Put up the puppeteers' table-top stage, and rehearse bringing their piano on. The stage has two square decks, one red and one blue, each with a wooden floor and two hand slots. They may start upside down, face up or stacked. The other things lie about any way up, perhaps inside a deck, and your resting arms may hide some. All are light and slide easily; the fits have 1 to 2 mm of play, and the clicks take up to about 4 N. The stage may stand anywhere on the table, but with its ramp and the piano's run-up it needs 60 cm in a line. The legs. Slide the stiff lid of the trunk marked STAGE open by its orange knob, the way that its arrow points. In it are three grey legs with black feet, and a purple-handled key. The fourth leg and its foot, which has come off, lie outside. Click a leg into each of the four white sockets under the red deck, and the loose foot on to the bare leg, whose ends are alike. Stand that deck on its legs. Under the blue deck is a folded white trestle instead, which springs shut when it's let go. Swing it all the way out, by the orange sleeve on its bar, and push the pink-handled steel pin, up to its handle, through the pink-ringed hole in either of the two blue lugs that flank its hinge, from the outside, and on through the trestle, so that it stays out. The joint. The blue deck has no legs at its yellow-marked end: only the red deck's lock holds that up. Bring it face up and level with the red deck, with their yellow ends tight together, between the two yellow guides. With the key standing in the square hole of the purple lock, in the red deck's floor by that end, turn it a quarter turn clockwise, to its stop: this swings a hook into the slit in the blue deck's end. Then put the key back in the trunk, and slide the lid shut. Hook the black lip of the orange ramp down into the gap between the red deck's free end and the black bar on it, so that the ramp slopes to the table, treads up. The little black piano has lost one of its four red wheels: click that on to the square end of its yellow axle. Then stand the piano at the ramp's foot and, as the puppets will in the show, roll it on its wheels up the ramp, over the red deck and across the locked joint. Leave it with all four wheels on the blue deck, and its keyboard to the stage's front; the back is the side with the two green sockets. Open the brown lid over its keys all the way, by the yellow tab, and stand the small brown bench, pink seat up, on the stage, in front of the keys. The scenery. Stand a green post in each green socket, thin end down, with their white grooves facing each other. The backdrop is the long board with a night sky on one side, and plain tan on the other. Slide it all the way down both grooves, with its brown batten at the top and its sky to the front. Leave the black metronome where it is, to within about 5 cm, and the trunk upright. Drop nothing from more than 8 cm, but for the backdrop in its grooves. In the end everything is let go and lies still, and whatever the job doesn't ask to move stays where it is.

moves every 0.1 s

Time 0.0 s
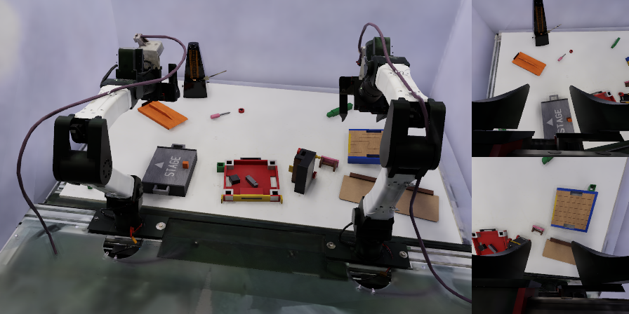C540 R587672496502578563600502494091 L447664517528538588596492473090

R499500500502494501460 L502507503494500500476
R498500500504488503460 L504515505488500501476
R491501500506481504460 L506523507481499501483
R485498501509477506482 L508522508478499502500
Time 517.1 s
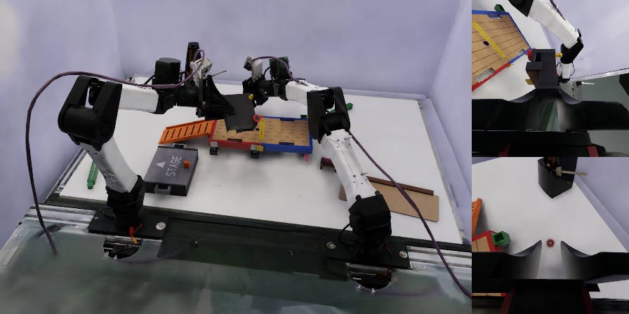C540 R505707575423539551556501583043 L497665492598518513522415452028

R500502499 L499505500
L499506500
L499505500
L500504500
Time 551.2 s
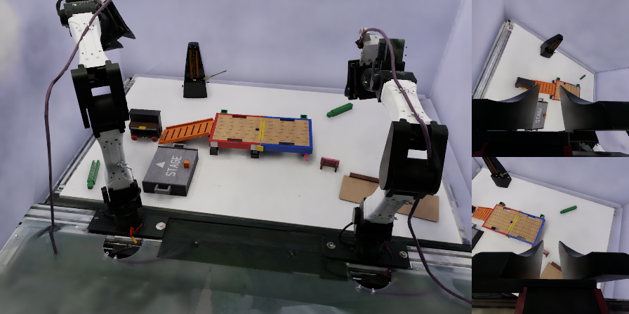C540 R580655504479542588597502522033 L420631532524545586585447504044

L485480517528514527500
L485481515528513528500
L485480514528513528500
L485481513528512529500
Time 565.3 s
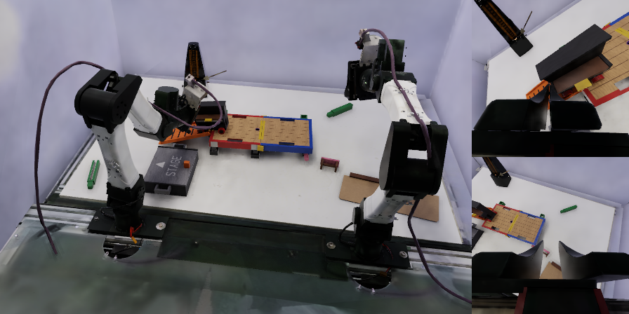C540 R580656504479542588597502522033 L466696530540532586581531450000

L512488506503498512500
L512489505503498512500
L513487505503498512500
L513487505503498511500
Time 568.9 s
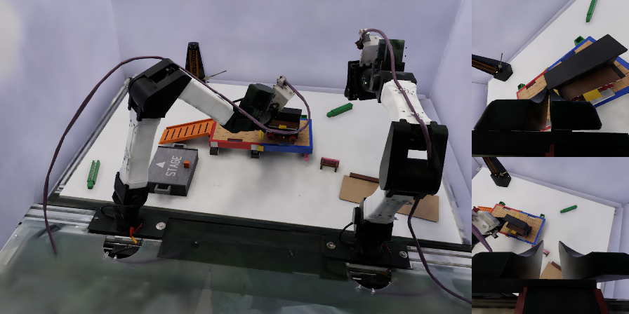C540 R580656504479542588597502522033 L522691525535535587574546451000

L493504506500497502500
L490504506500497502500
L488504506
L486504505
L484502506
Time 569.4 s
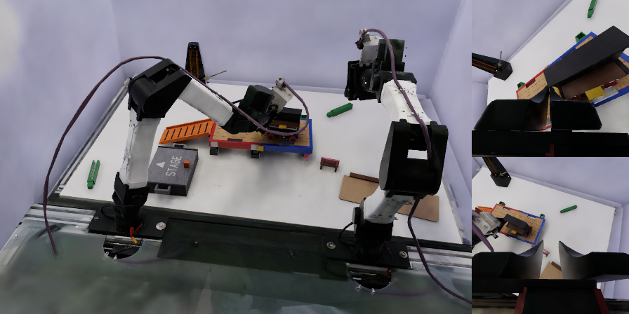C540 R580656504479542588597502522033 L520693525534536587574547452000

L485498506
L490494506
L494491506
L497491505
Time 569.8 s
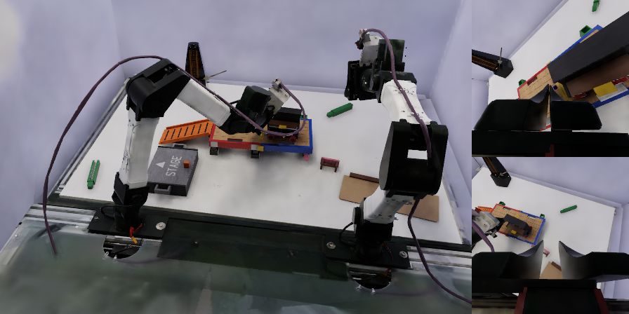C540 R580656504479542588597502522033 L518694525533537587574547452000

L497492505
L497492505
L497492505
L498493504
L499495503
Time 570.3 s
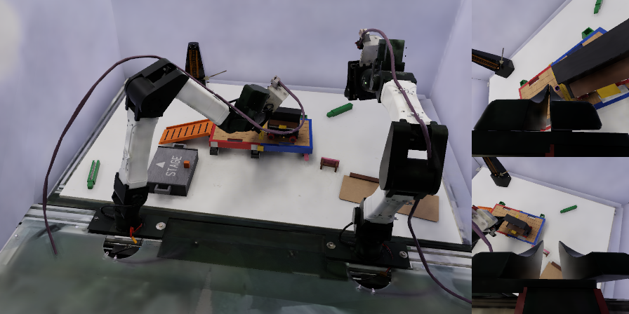C540 R580656504479542588597502522033 L517692526532536587575547453000

L500497502
hold
hold
hold
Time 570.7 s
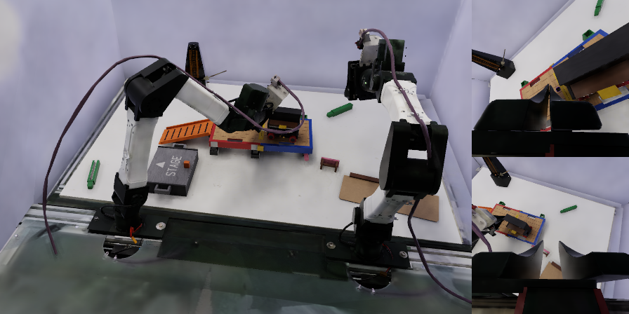C540 R580656504479542588597502522033 L517691526532535588575547453000

hold
hold
R501501499495504500500 L498499493499501500526
R503501498491507500500 L496497487499500500526
R510504489486512501500 L496492487500500499522
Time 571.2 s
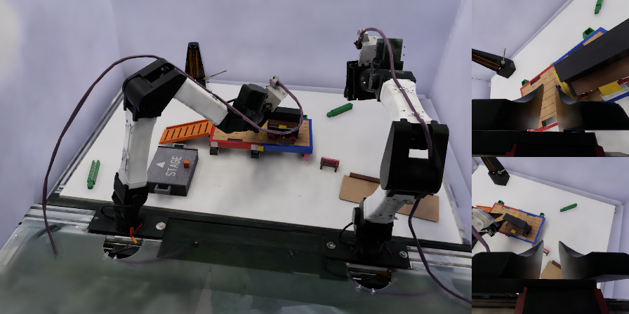C540 R580656504481545587598502520033 L516691525533535588575547453025

R518506480483516501500 L498487490501500498500
R526512468482518502500 L501488493
R530517461481517502500 L501491495501500499500
R530516459483515502500 L501494495
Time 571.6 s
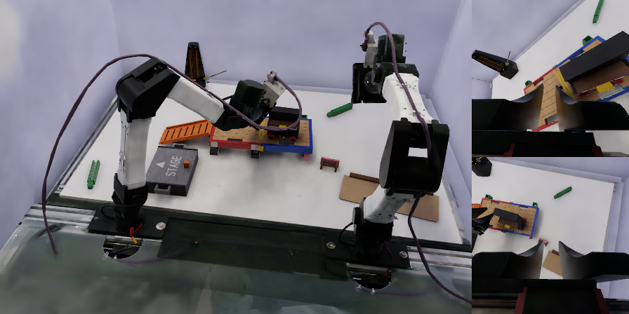C540 R586659497492558581600505506033 L516686525534532588576546454025

R530512456485515501500 L502494495500499499500
R528510456486513501500 L502492496501499499500
R526509457487512501500 L502492496
R526511457484514501500 L502489496501499498500
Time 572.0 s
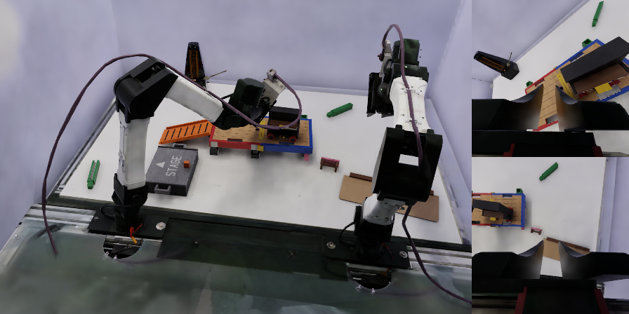C540 R594662487502566575600506492033 L516684524535531588576545454025

R525512457482514501500 L502486497502499498500
R518510465480515501500 L503483497502499497500
R513507472479516501500 L503482497502499497500
R506505482483512501500 L503481497502499497500
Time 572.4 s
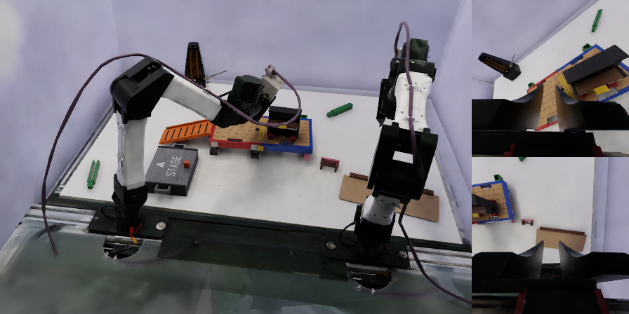C540 R601665478512577562597504476033 L516680524536528589578544455025

R503505487488508502500 L504480497503499497500
R501503488492505501500 L504479498503499497500
R501500491495503501500 L505479498503499497500
R501498494497503501500 L505478498503499497500
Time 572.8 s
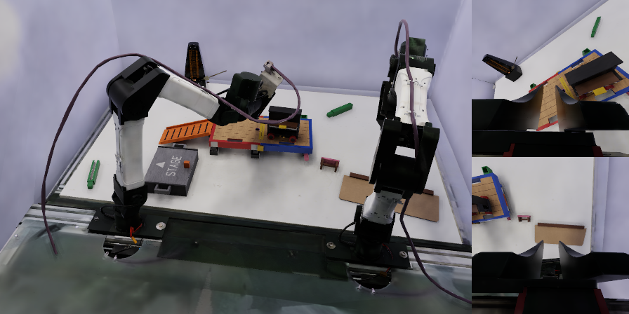C540 R601666476514581557596502472033 L515677524536526590579543456025

R500498495497502501500 L505475498504499497500
R500499496 L506473498504499497500
R500500497 L506472498504499496500
R500501498 L506468498505499496500
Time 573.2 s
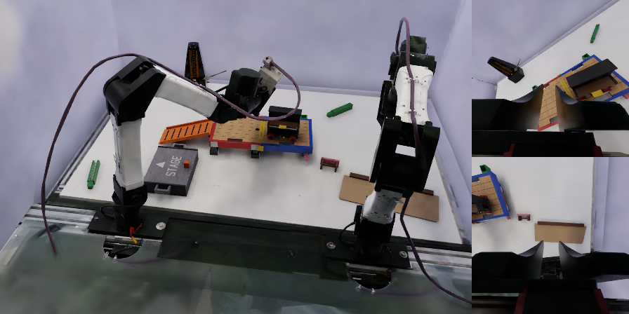C540 R601666475515583554596502471033 L516672523536522590580542457025

L505466498505499496500
L505457496507499496500
L506448494509498496500
L505447492510498497500
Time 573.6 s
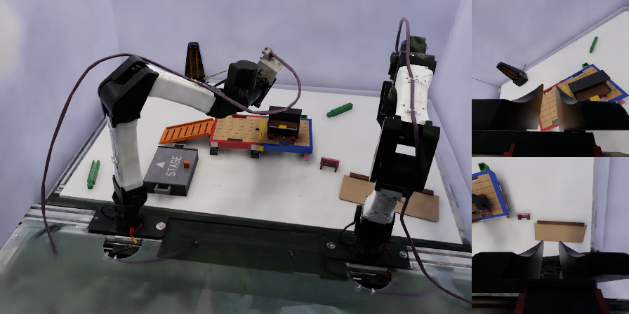C540 R601666475515583554595502470033 L516662522537515592582542460025

L507447489511496500500
L508449487512495504500
L509455487511494506500
L512466485511492512500
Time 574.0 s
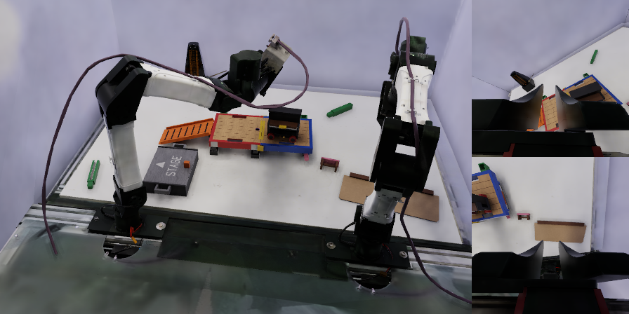C540 R601666475515583554595502470033 L519648518535505594582547467025

L515477484510490518500
L520495483508489523500
L525513484506489527500
L524531485504489530500
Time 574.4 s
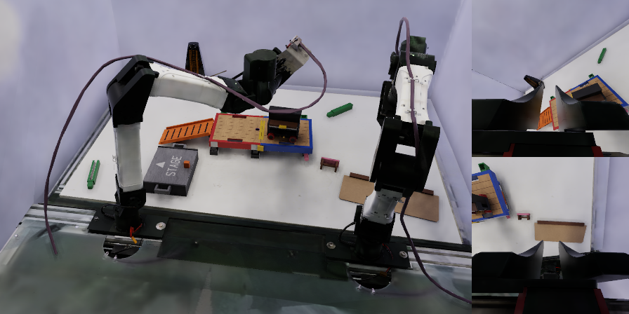C540 R601666475515583554595502470033 L525644513528502596574564477025

L523538485503490531500
L521539485502491529500
L521539485502492527500
L516529489502493520500
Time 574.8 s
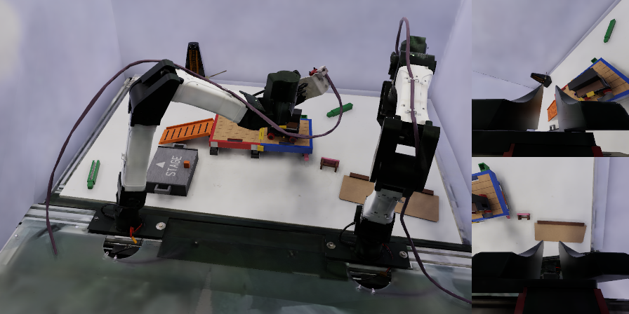C540 R601666475515583554595502470033 L531655508521506597554582483026

L514533490501494520500
L514536490501495520500
L514534490501495517500
L514542489500496519500
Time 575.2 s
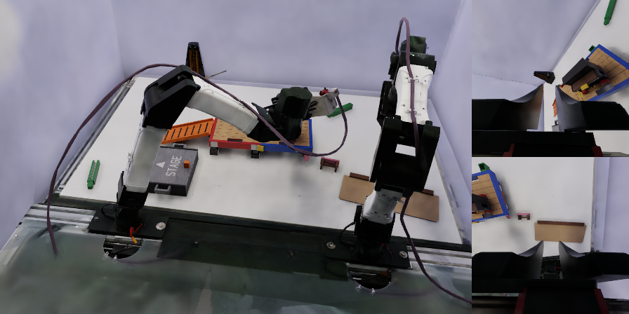C540 R601666475515583554595502470033 L534665506517509598539591485026

L513546489500497519500
L512545489500497519500
L509548490500497519500
L508550490500497519500
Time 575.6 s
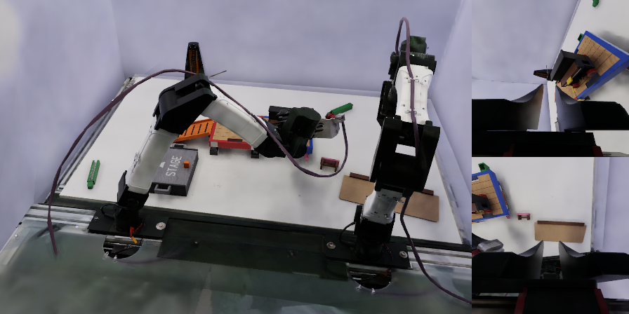C540 R601666475515583554595502470033 L536677504514512598523596485026

L506552491500497518500
L503551492500498517500
L501547493499498515500
L499541494499498513500
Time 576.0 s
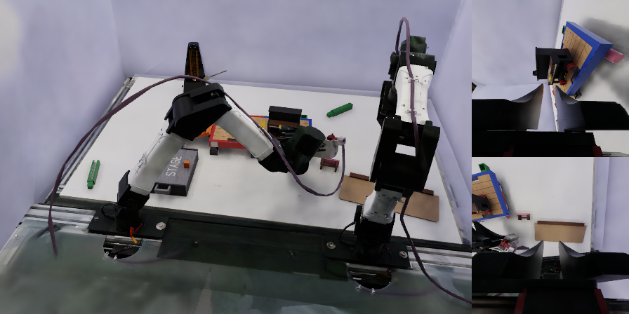C540 R601666475515583554595502470033 L537690503512515598510598484026

L497536494500498512500
L497534493500498511500
L497531493500498510500
L497526497500498509500
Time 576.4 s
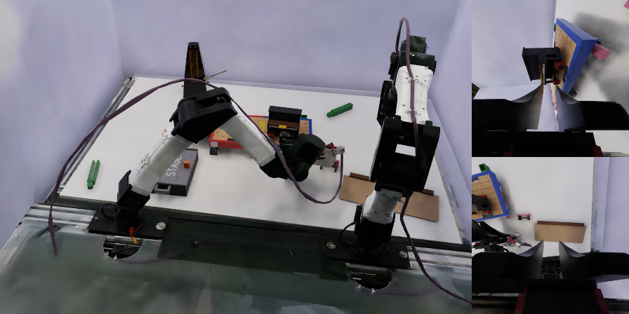C540 R601666475515583554595502470033 L537695502511516598504598483026

L497521500500498508500
L497519503500498507500
L498518506500498506500
L499518507500498506500
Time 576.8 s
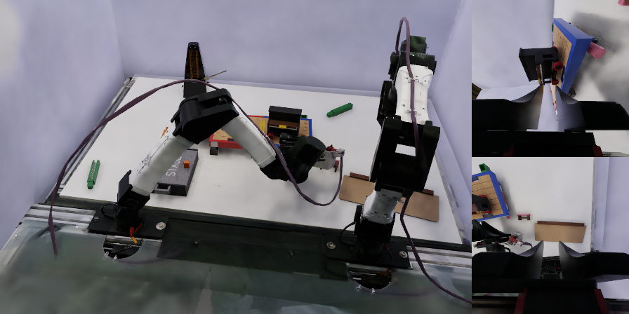C540 R601666475515583554595502470033 L537696502510516598502599483026

L499518509500498506500
L500517506500499505500
L502515503500499504500
L503514501500500503500
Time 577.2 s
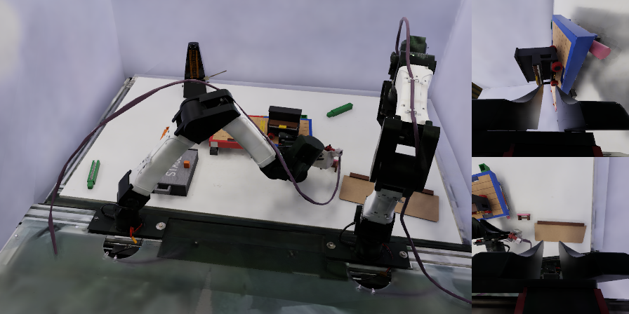C540 R601666475515583554595502470033 L536697505509516598501599484026

L503514500499500503500
L502515500499500504500
L502515500499500504500
L502513500499499504500
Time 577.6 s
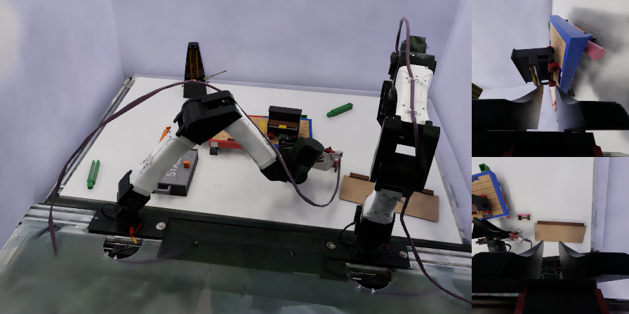C540 R601666475515583554595502470033 L536700505509516598499599484026

L502508500
hold
hold
L498501499
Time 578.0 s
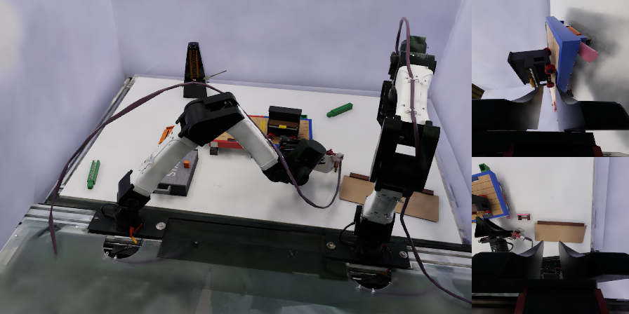C540 R601666475515583554595502470033 L537701505508517598497599483026

L498501499
hold
hold
hold
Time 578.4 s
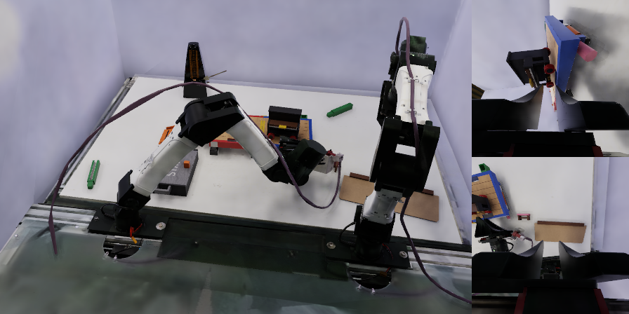C540 R601666475515583554595502470033 L536701505508517598497599483026

L500500504
L500500509
L501500513
L502500517
